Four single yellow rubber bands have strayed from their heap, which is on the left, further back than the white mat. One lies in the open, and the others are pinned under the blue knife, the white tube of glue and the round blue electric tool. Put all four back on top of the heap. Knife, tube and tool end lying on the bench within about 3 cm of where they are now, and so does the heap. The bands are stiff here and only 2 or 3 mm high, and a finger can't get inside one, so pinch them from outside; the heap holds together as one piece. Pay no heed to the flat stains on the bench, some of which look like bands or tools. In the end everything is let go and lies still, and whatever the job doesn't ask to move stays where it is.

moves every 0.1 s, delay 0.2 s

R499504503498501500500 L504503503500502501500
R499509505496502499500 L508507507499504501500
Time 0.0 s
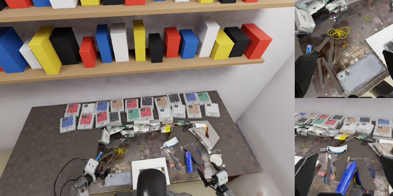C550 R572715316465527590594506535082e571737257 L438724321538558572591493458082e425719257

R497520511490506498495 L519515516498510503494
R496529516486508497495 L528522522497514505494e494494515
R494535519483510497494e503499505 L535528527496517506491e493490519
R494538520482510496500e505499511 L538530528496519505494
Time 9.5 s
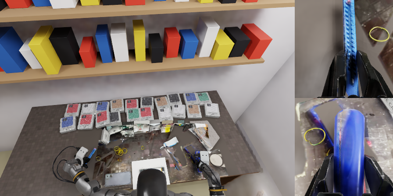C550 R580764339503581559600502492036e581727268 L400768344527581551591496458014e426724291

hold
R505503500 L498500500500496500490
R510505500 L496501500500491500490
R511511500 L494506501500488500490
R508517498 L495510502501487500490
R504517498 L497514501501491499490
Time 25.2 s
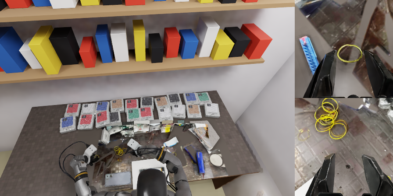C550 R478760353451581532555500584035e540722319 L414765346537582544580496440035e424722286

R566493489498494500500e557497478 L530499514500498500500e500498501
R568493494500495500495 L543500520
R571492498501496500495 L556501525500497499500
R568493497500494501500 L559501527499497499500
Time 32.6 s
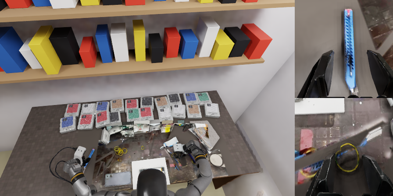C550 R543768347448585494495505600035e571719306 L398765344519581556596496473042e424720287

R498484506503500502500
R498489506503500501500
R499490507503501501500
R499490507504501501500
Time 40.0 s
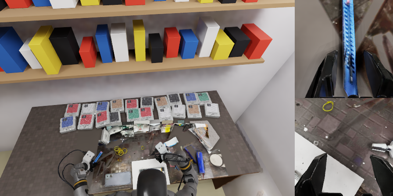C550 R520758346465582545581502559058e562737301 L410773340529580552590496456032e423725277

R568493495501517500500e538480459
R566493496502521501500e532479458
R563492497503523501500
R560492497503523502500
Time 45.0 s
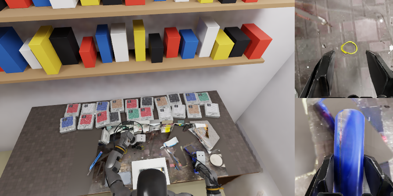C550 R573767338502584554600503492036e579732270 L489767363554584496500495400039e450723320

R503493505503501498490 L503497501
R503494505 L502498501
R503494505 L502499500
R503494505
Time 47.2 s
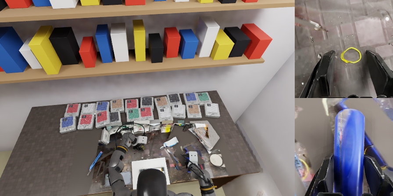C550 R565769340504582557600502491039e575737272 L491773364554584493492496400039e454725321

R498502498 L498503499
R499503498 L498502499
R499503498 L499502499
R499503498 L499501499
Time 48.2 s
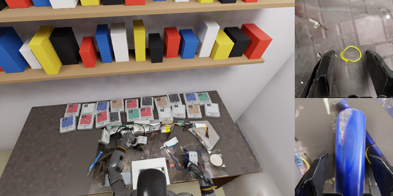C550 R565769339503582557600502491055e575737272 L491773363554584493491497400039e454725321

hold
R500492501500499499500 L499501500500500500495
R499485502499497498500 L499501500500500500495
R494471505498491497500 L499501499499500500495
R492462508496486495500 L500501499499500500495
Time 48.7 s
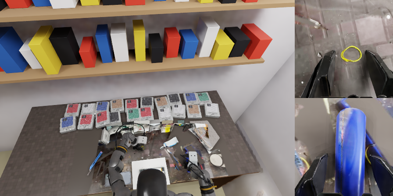C550 R565768340503583556600501493055e577734274 L491773364554584493492497400035e454725321

R486471511493477492500e517461532 L500501499499500500495
R481486512490470490500e510464535 L500501499499500500495
R478501512488466487500 L501501499500500500495
R482506514487465484500 L501501499500500500495
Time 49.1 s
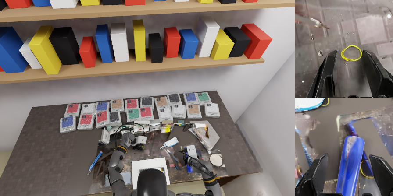C550 R560756344497585553598492518055e580725285 L491773364554584493492497400029e454725321

R485508514487464482505 L501501499500500500495
R489508515487464481505 L501501499500500500495
R487510516488464482505 L501501499500500500495
R487511516488464482500 L500501499500500500508e498495501
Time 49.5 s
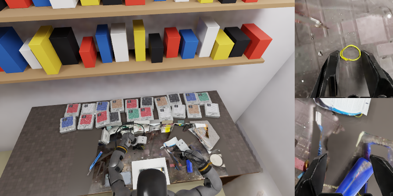C550 R551755350491591540577481561059e578714298 L491773364554584493492497400027e454725321

R488510516488463482500 Le499494502
R487508518489462482500
R488505520490462482500
R488503521490463482500
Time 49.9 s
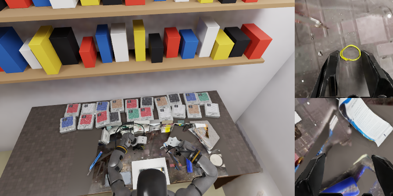C550 R544758355494597524537480591061e571706309 L491773364554584494492497400027e454724321

R488500523491463482505 L500499499
R488498524492464483505 L501497499
R491496522494469485500 L500495499
R494494520495473488500 L500492500
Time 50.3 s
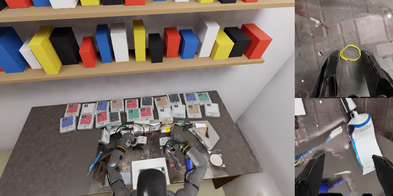C550 R537760361505599511488490599065e559704317 L491773364554584494492497400027e453724321

R498493515497482491500 L500486501
R500492512499488494500 L501479503
R503491509501495497500 L502473505
R502492507502498498500 L503470507503500498500
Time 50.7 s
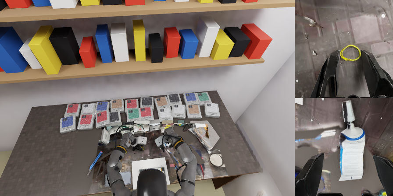C550 R535761365513599506462499593065e549706322 L490772362552585491492494400027e452723321

R501492506 L503477506503500498500
R500492505 L502484506503500498500
R500492505 L502488506503500498500
R500492505 L502489507503500498500
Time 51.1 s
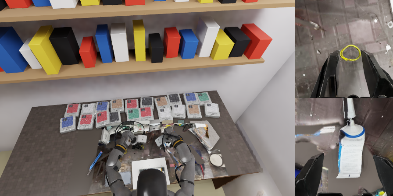C550 R535761365514599506460500592065e548706322 L490767362552585490492493401027e452721321

R501494504 L502489507504499498500
R501497502 L503489507504500498500
R500498501 L503492505503500498500
L502495504
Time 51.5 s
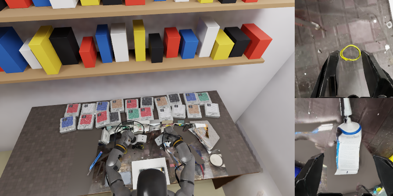C550 R535759366515599508460498592065e548705322 L490766362553584491492495401027e451721321

L501498502
L500498501
hold
hold
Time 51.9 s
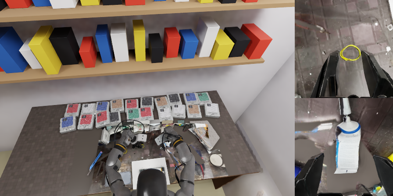C550 R535758366515599508460498592065e548705322 L491765363554584492492496400027e451720321

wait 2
L496500500500497500500
L491500500500494500500
L479501498500485500500
L471502496499478500500
R500508500 L463500495499472500500
R501517500 L463499495499470499500
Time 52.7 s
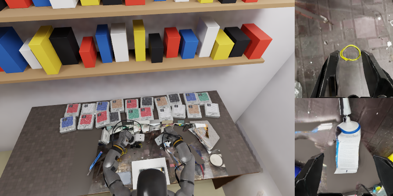C550 R535758366515599508460498592065e547706322 L483765363554584502508497400027e445720317

R501527500 L459499496499468499500
R503532501 L459498496500468499500
R502527501 L458498497500468499500
R503520501 L457498497500468499500
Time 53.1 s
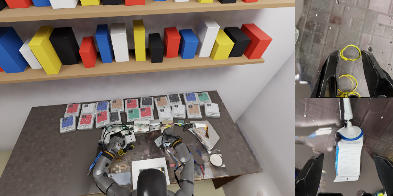C550 R535766366515599508460499592065e546708322 L468765362549584521544497410027e435720308

R503510501 L461500497500471499500
R502506500 L464502498500474500500
R502503500 L474508499501481500500
R502503499 L481513499501486500500
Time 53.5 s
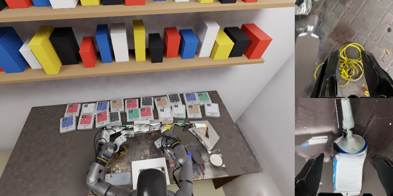C550 R535770366515599508460498592065e544712322 L454765361540584537572496431027e429720301

R502503499 L489514499500493500500
R502503499 L495513500500497500500
R502502499 L496509500
L496507498
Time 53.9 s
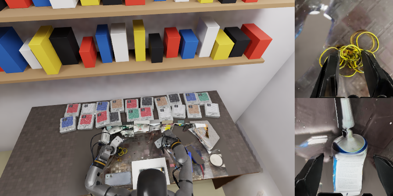C550 R535770366515599508460498592065e544712322 L451769361536583542579496439027e428722298

L496505498
L496505498
L496505497
L496504498
L497503498
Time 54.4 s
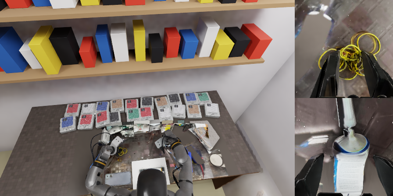C550 R536771366515599508460498592065e545712322 L450770361536583542579496439027e428723298

L498501500
hold
hold
hold
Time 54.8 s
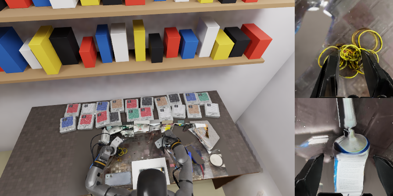C550 R536771366515599508460498592065e545712322 L450770360535584541580496440027e428723298

hold
R500501502 L500500500500500500514
R500502503 L500499500500500500512
R500501503500500500460 L500499500500500500507
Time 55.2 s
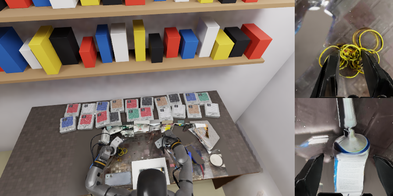C550 R535771366515599508460499592065e544712322 L450770360535584541580496440031e428723298

R501500502500500500460
R501500501500500500472
R500500500500500500482
R500500500500500500482
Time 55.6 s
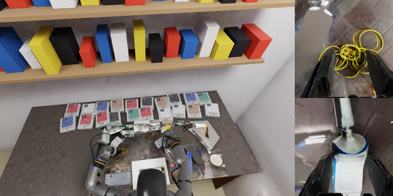C550 R536771367515599508460498592044e543713322 L450770360535584541580496440038e428723298

R499500500500500500482
L498493499501499499500
L496486498502497499500
L487480493505493497500
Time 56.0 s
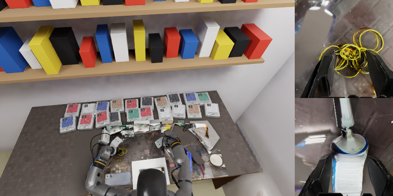C550 R536771367515599508460498592044e543713322 L449770360535584542580497440038e428722297

L480480489508489496500
L470480485513483494500
L467478487519480492500
L463474489523478491500
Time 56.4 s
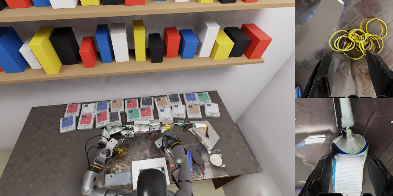C550 R536771367515599508460498592044e542713322 L440767354530582550587498451038e425720288

L461468495526478492500
R500493499 L463467499524480494500
R499486499 L465473497520482495500
R490482496 L474482496513488498500
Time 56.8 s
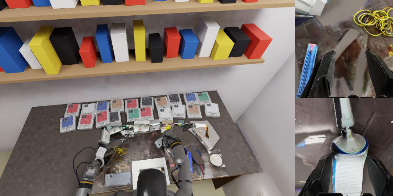C550 R536771367515599508460498592044e543712322 L427762348521566572597496476038e423721271

R480481493 L481490495508491499500
R468487487 L490495497504496500500
R461493483 L495499497
R468497485 L497501498
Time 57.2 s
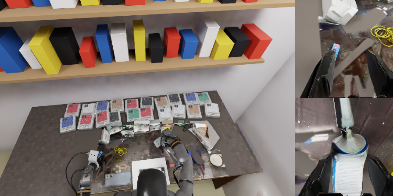C550 R531766365516598509460498591044e545709323 L421757347514556582599496487038e424724265

R476497490 L498502497
R487497496 L498503497
R493497499 L498503497
R496497500 L499502498
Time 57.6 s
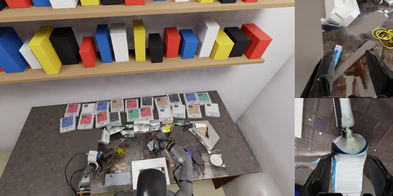C550 R522766361516598508460499591044e544708323 L420757347513555582599496487038e425725264

R496496500 L499501499
R497496501
R497496501
R498497501
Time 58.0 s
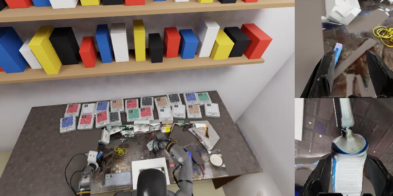C550 R522765360516598508460499592044e543708323 L420757347513556582599496487038e425725264

hold
hold
hold
hold
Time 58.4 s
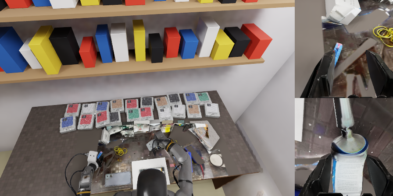C550 R521765361515599509460498592044e543708323 L420757346513556582599496488038e425725264

R498503498
R495507495
R495512496
R496516496
R499515498
R503513500
R503509500
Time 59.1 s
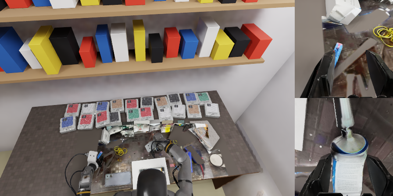C550 R519768359514599508459498591044e542709323 L420757346513556582599496488038e425725264

R503506500
R503503500500500499520
R503503500500500499520
R503503500500500499516
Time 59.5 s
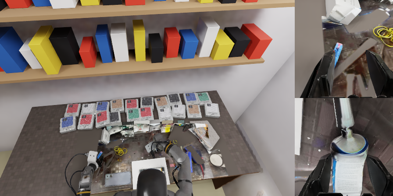C550 R519769359514599508460498592047e542710323 L420757346513556582599496488038e425725264

R503503500
R502502500
R502502500
hold
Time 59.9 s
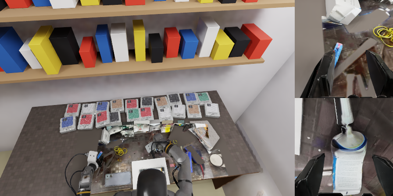C550 R520770359514599508460498592063e542710323 L420757346513556582599496488038e425725264

hold
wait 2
R501494500500502501500
R502487500501503501500
R504473501501508504500
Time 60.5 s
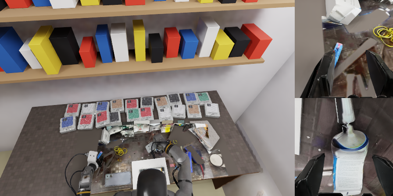C550 R520770359515599508461498592063e543709323 L420757346513556582599496488038e425725264

R504463502502511508500
R508468503503519513500
R511478503504524516500
R512489505505529518493
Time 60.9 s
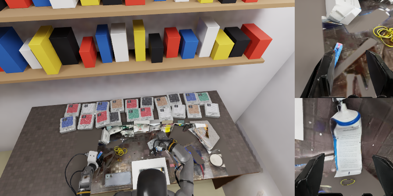C550 R525761361510599510474493596063e548706322 L420757346513556582599496488038e425725264

R515495506506532520493
R516497507507534521491
R516495509507534521495
R515494509507534521493
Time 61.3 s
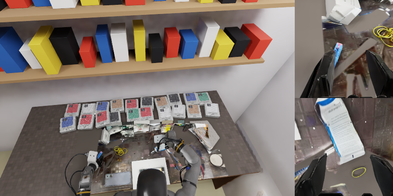C550 R532759363495599516515485598055e557707319 L420757346513556582599496488038e425725264

R516493510508534521495
R517493510508534521493
R517492511508534521495
R516493512508533520493
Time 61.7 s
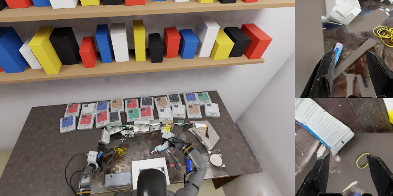C550 R539760366483594528557486581047e565712314 L420757346513556582599496488038e425725264

R517495512508532520495
R513500510508526517500e504527487
R509505509507521514500e500527489
R506503509506514509500
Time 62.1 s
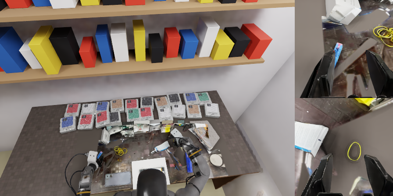C550 R545762369477588542585497552041e569719309 L420757346513556582599496488038e425725264

R506499508506509505500
R503498505504504503500
R499497503503501502500
R497494503
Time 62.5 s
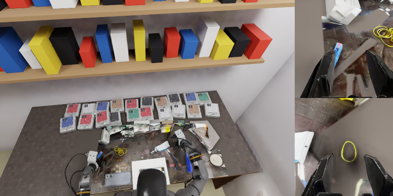C550 R548765371478585548592502540041e569725307 L420757346513556582599496488038e425725264

R497495502
R497496501
R497496501
R497496501
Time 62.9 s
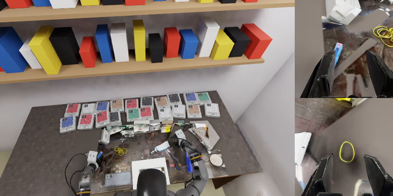C550 R548765371477584549592501540041e569725306 L420757346513556582599496488038e425725264

R498498501
hold
hold
hold
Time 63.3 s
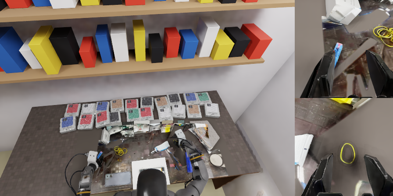C550 R547764372477583550592502540041e569725306 L420757346513556582599496488038e425725264

hold
R499505500
R499511501500498500500
R499517502
R501521501499497499500
